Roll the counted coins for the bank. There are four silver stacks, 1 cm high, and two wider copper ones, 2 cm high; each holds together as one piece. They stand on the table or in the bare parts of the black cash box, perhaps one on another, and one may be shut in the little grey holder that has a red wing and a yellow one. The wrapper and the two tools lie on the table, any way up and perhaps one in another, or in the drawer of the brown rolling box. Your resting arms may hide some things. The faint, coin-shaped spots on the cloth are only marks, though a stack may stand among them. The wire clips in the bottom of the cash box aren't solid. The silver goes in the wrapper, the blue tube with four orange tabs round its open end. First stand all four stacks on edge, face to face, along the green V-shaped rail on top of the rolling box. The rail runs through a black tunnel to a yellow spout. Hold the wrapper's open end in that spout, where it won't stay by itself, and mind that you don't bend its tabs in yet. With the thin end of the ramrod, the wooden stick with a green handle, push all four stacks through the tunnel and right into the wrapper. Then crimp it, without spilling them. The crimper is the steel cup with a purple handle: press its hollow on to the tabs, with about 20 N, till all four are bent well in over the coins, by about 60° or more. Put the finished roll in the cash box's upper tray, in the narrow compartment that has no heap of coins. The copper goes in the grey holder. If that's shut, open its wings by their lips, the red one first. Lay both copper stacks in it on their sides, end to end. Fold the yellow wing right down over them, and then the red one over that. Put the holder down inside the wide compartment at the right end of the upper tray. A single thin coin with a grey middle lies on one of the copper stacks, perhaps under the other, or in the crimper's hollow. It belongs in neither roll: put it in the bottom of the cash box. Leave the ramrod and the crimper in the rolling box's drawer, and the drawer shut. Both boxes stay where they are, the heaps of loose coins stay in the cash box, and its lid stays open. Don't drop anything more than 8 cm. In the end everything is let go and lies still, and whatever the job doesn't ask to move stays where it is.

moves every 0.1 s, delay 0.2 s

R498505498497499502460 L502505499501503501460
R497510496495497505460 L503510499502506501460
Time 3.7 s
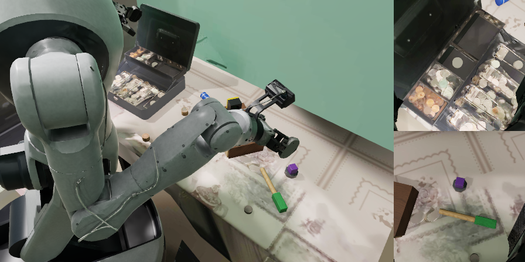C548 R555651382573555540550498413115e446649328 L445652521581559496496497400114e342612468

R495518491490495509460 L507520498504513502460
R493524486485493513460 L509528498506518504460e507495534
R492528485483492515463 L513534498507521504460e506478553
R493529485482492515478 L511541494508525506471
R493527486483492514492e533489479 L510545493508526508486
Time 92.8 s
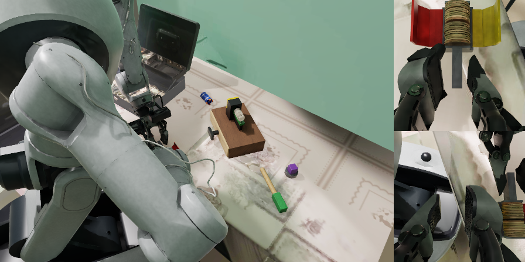C548 R453696405457557570585500552024e493612299 L468709418540564435415500447010e430608511

L500500500500500500490
L500500500500500500490
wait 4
R501506500
R502511500500499500500
R502515499
R502517499500498500500
R503513501
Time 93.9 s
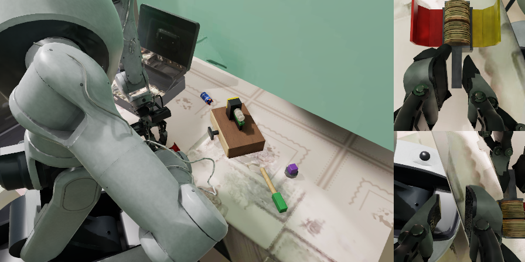C548 R455700405457557570585499552024e494613300 L468709418540565435415500447010e430608511

R506508503
R508502505
R512499507
R515495509
R517493510
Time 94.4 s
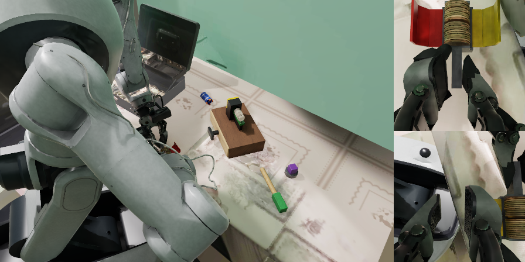C548 R456703406455557568584502554023e495615303 L468709418541565435415501447010e430608511

R518492511 L498500499
R516494509 L498500499
R516496509 L498500499
R514498507 L498500499
R514501507
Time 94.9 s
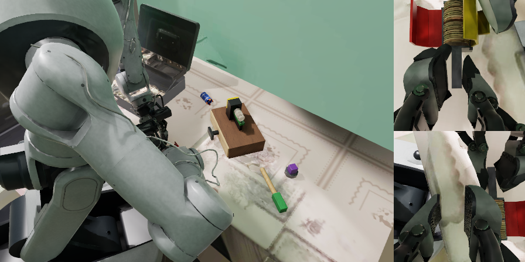C548 R462701410455557569584501554023e496615305 L468709418541565435415501447010e430608511

R513504506
R509503504
R509503502
R509497501 L499500498
R509491501 L499500498
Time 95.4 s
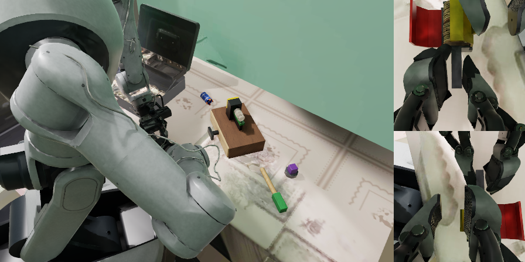C548 R464700412454556569584502555022e498614306 L468709418541565435415501447010e430608511

R513488504499500500500 L499500498
R512488505
R518493510498500503500e503502506
R521497512496500506500e505505513
R524499515496500506500
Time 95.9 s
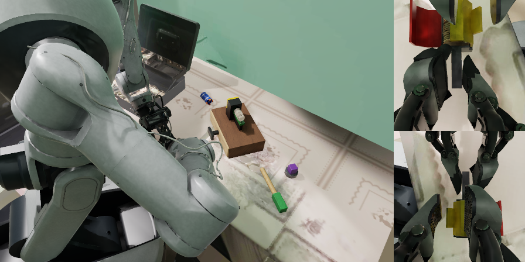C548 R470696414452557567584507554023e499613309 L468709418540564435415500447010e430608511

R524499515496500505500
R521499513497500504500
R515499509498499503500
R508499505
R504499502
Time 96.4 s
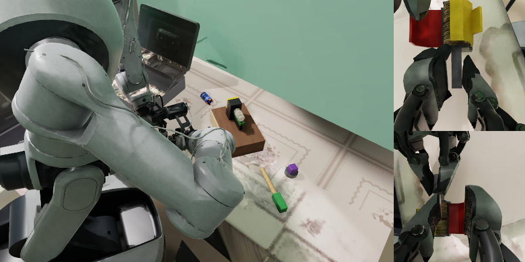C548 R478696420447556564583517554023e502615315 L468709418540564435415500447010e430608511

hold
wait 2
R501506499
R500512499
R498515499499501500500
R497517499
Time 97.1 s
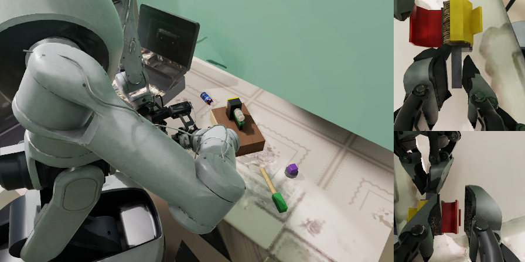C548 R480698420447556564583517553023e502616317 L468709418540564435415500447010e430608511

R495512498
R492508496
R490501495
R489497493
R489495493
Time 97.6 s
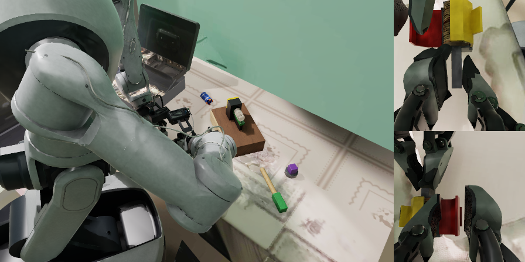C548 R477702419448557564583517553023e501617317 L468709417540564435415500448010e430608511

R488495492
R486496491
R485497490
R484499489
R483502488
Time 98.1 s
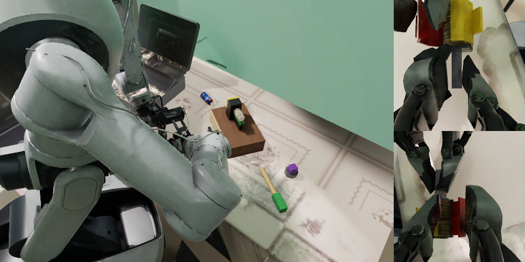C548 R474699417449556565584516552024e500616313 L467709417540564435415500448010e430609511

R483505488
R484508489
R489508491
R495507493
R498498494
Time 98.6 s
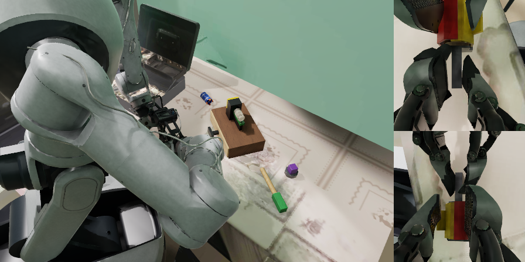C548 R469698415448555565583516553024e499615310 L467709417540564435415500448010e430609511

R498490493
R507487482
R517485474
R520490474
R516493479
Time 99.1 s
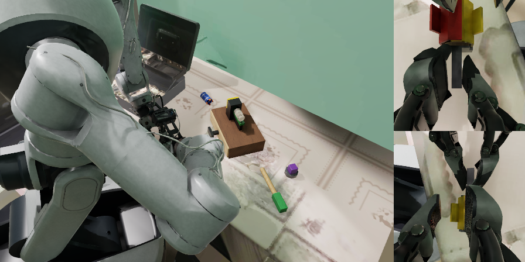C548 R472694407447556563583518553024e499612305 L468709417540564435415500448010e430608511

R508496489
R504498497
R500499500
hold
hold
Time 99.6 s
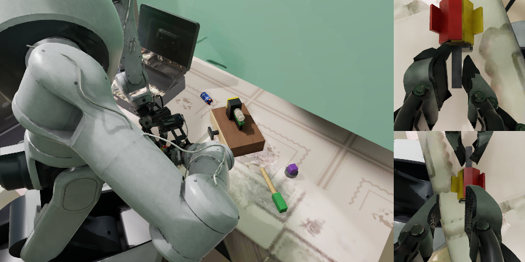C548 R475692403448557564583517553024e498608302 L468709417540564435415500448010e430608511

R507500505500501498500
R514500509499503497500
R529500519497506494500 L499492500
R540501527495508492500 L499484500
R551500535494510489500 L500474503
R556500539494511488500 L501468508500500500490
R551499537495509489500 L501460522501499501490
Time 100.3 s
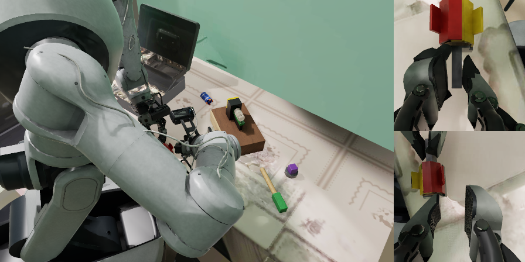C548 R491694412463567564591511541024e501609307 L467704419540565436415500447010e426603514

R545499533495508490500e507510526 L501453534502498502490e461460526
R531499523497506493500e503509519 L504454545503497502490e449459524
R518499517499504497500 L506455548503497501490
R507502506 L506468555504497500490
R503499504 L505479560504497500490
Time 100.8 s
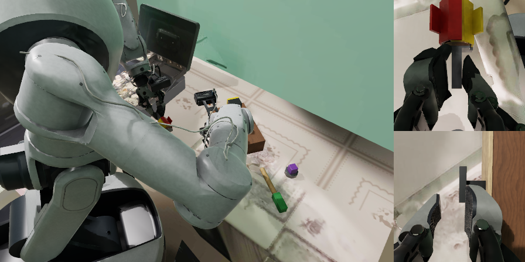C548 R511694426482576562596500528024e505611317 L467682440539571441417498444010e408586523

L504491566504496502490
L505497569504496502490
L505498571504496501490e470495496
L505498571505497501490e476497496
L504500571505497502490
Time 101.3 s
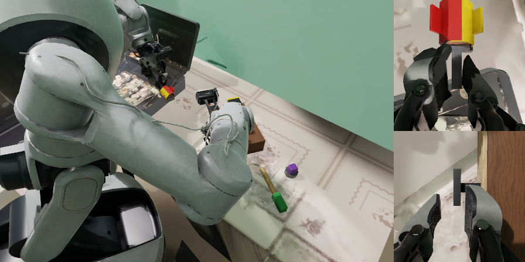C548 R511694427482576562596500528024e505611318 L467678474538576447420499440010e390577524

L504500570504497502490
L504499564504497501490
L504498559504497501490
L503498541502498501490
L504499527502499500490
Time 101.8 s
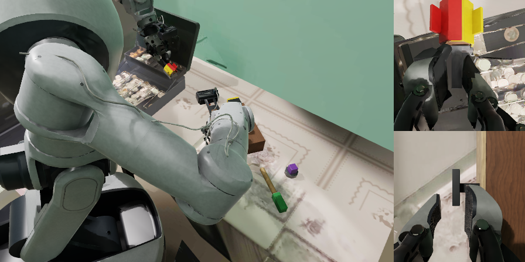C548 R511694427482576562596500528024e505611318 L467679504537580453423499437010e385576524

L502499510
L502499502
L502498498
L502498498
L502498498
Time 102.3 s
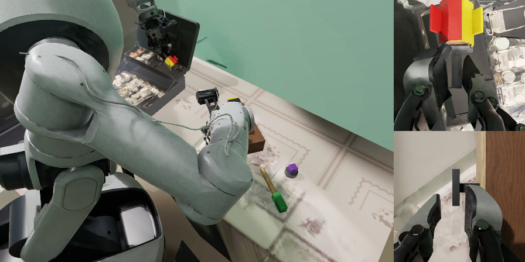C548 R511694427482576562596500528024e505612319 L468679511537581455423500436010e387576524

L502499498
L502499498
L501499498
hold
L501499499
hold
L501499499
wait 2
R500505500 L501504499
R500511501500501500500 L501509499
R498515501 L499513499
R496516500 L498515500
R497514500 L498515500
R497514499 L498515500
R497509499 L498514499
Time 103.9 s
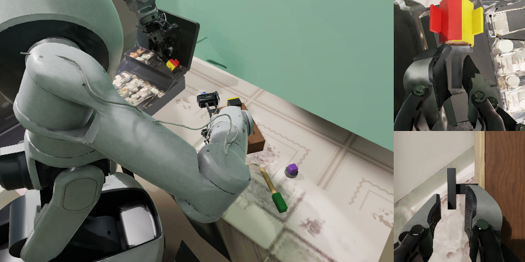C548 R512700428483576563596499527024e505613321 L469684510538581455423500436010e390578525

R499506498 L499513499
R501503498 L499508500
R501503498 L498504500
R501502498 L499502500
R501502498
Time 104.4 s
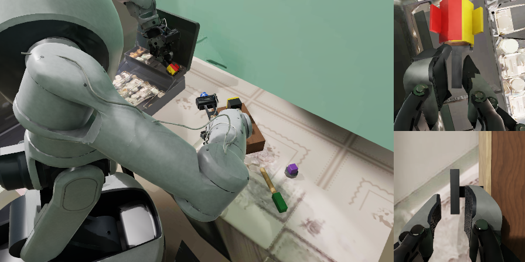C548 R511701428483576563596500527023e505614321 L468688510538581455423500436010e393579525

R501502498
R501502498
R501503497
R501502498
R501502498
R501502498
R501502498499500500483 L500500500500499500514
R501502498499500500483 L500500500500499500514
R499500500500500500491 L499500500500500500511
R498499501
R498499501
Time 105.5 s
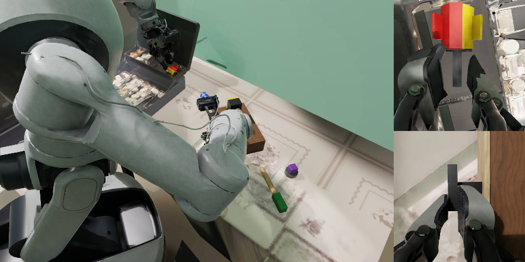C548 R512702427483577562596500527009e505614321 L469688510538581455424500436022e393579525

R498499501
R498499501
R498499501
R498499501
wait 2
R491500498
R484500496
R476500494
R472500493
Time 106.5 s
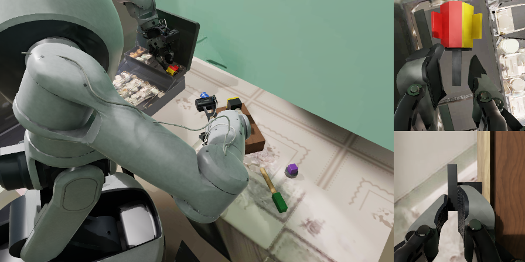C548 R509702426484577562596499526009e504615320 L468688510538581455423500436023e393579525

R469500492
R469500492
R469500492
R469500492
R473500493e490506489
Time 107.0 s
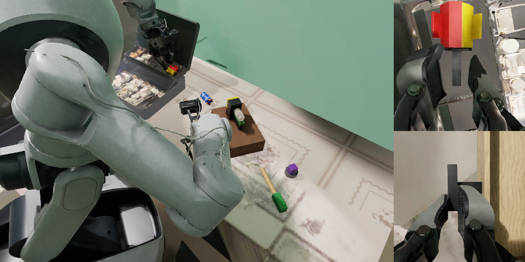C548 R495702422484577562597499526009e501615314 L468688510538581455423500436023e393579525

R478500494e491506491
R488500497
R496500499
hold
hold
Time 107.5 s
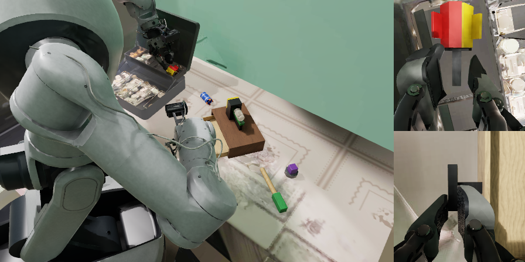C548 R487702420483577562596500527009e498617311 L468688510538581455423500436023e392579525

R500500500500500500512 L500493500498500499500
R500500500500500500512 L500486500497500497500
R500500500500500500508 L505480499497500495500
L508477496496500495500
R501493500 L523485487500501497500
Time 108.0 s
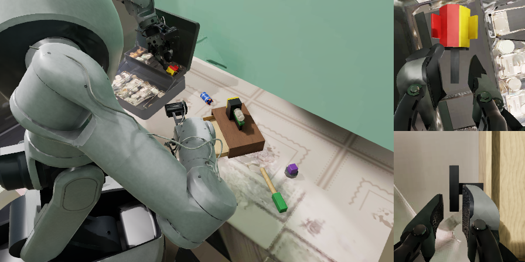C548 R487702420483576562596500527020e499616310 L468683509541577452423500436023e392578525

R501485500 L535495478504502499500
R507480496 L548497466505505498500
R513479491499500499500 L553498463507506498500
R529488479497501498500 L555498461507506498500
R541496471497501497500 L554498460506505498500e542516496
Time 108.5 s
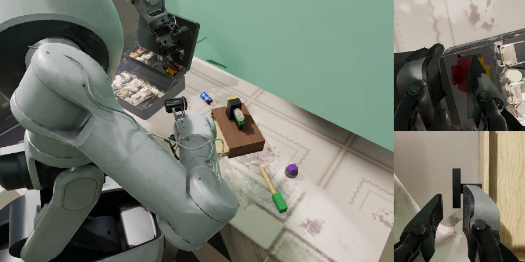C548 R489694418482577561596501527020e499613307 L488681497540581456420507440023e402581525

R552501463496501496500 L544512468507505499500e540521493
R556501460495501496500 L535525474507505499500
R559500459495502496500e494488484 L519539486507504500500
R558499459496502496500e494491487 L510545493506503499500
R557500459496502497500 L501538498504502500500
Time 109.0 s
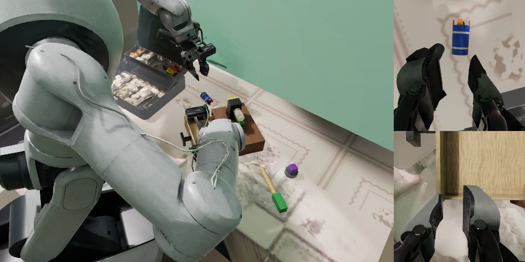C548 R513694400486582556596498528020e498605300 L506692484539585464416516449023e420588522

R556501458495502497500 L500525498502502501500
R558500459495502496500 L502511501
R556501459495501496500 L501503500e498506499
R556506460495501496500 Le497504500
R555510462496502496500
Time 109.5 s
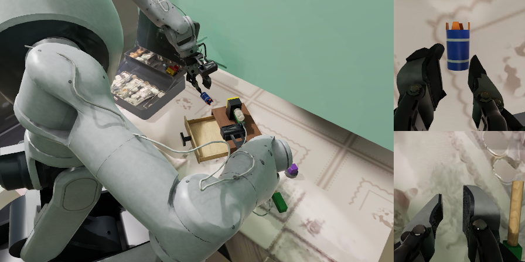C548 R539695379490586549596496528020e499603299 L506701483537586465414517451023e425593519

R547514467496502497500
R540515471496501498500
R528512481
R519508488498501499500
R509504495
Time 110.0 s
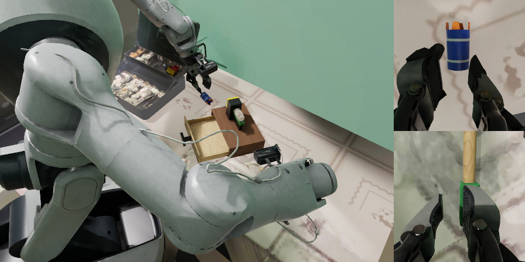C548 R559701365494589545596493527020e502603304 L506701484537586465414517451023e425594519

R503501499e504495503
Re503495501
R502499499
R502498500
R502499500
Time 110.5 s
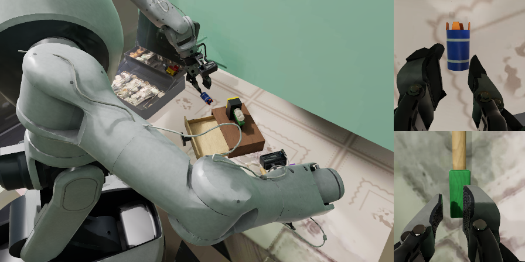C548 R560702364494590544596493527020e504603307 L506701484537586465414517451023e425594519

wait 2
R502505501500500499520 L501506500500500500521
R503510502500500499520 L502512501500500500521
R502515502500499500512 L502515501500500500512
R501517501 L501516501
R501515501 L501514500
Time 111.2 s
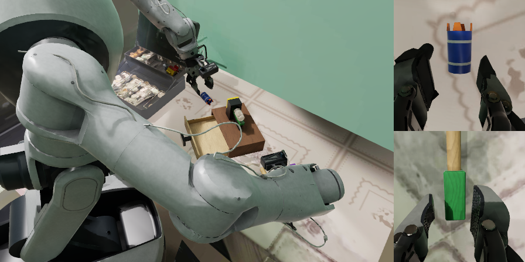C548 R561705365495589545596492527039e504604309 L507704484538586465415518451043e426596518

R500512500e506500511 L500512500
R500510500e506498510 L501510501
R502508498 L501509501
R502504500 L500506501
R501502500 L499503500
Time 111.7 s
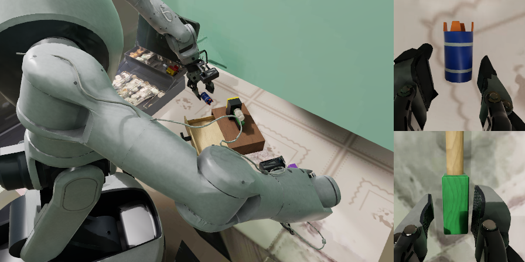C548 R561711365494589544596493527039e506606313 L508709484538586466415518451043e429599516

hold
hold
hold
R499501500500500500469 L500501500500500500469
R499501500500500500469 L500500500500500500469
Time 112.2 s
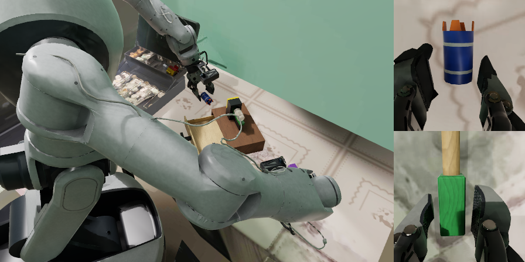C548 R562711365494589544596492527039e506606314 L508710484538586466415517451043e429599515

R500501500500500500481 L500500500500500500480
R500500500500500500484 L500500500500500500484
R499500500500500500484 L500500500500500500484
R499501499500500500484 L500500500500500500484
R499501500
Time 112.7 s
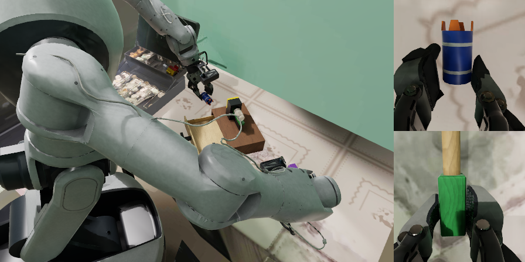C548 R562711365495589544596492527026e506606314 L508710484537586466415517451029e429599516

R500500499
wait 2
R500494499 L500492500
R500487499 L500484500
R500478503 L506476496500502499490
R500473507 L511472492500503498490
R493469521500500497490 L525467480501508497490
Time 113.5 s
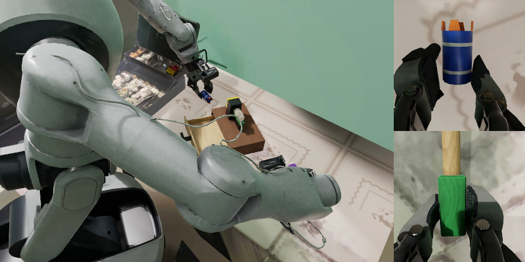C548 R561707365494590544596493527026e506604311 L508705484537586465414518452029e429597516

R487467533500500496490e499480484 L535465470502512496490
R480463544501499495490e500480488 L540465466502513494490e521499490
R479462545500498494490 L536469471502511495490e519501489
R480464543501498495490 L525481478500506497490
R483466540501498496490 L515489482500504498490
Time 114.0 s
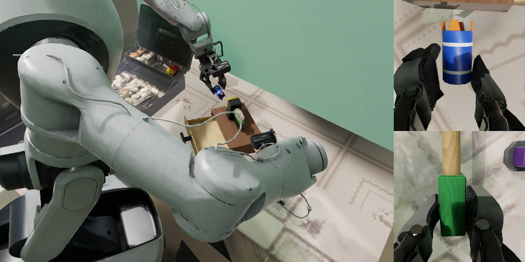C548 R552690383501590543595486527026e506596306 L524689469536585461408525469029e436594514

R488479531500499497490 L507496487
R491491526 L506498488
R493502518 L504499493
R496507513 L502499498
R498506506
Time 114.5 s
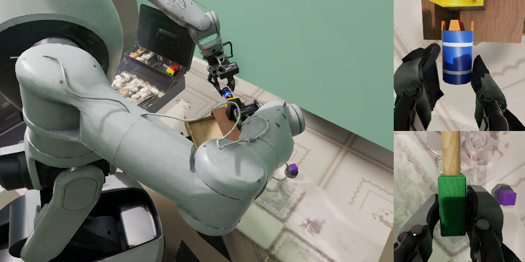C548 R547684396504590543594483528026e507594307 L527687463536584460407526472029e440594512

R499502502
hold
hold
L501499499
L501499497
L501499495
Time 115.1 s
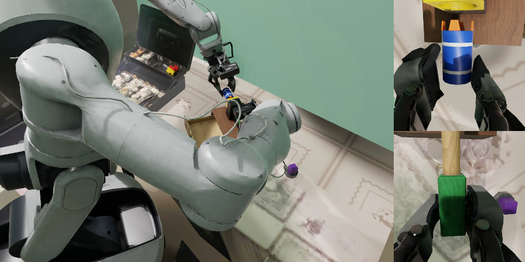C548 R547686397504590543594483528026e508595309 L528687463536584460408526472029e440594511

L501499494
L501499493
L501499493
L501499493
L501500495
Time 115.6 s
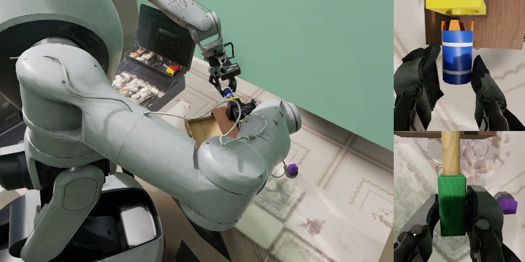C548 R547686397504590543594483528026e508595309 L528687461536584460408526472029e441595511

L501500494
L501500494
L501500494
L501500495
L501499495
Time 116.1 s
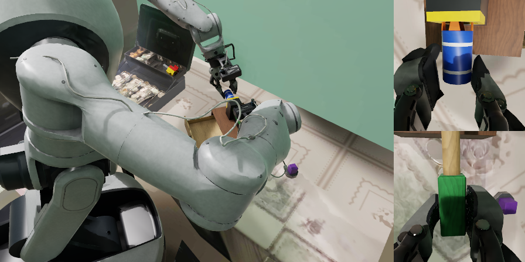C548 R547686397504590543594483528026e508595309 L529687459536584460408526472029e442595510

L501499495
L501499496
L501499497
L501499498
L500499498
